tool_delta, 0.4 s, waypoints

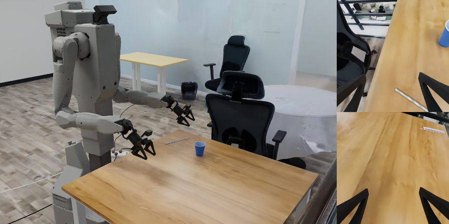R -100 774 1439, 66 60 -45, -45 -16 -88, 89. L 157 791 1961, 73 61 -30, -47 14 -87, 89. Base. Camera 922, 0 34 94, 100 0 0

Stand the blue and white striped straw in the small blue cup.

L503508498496503503499
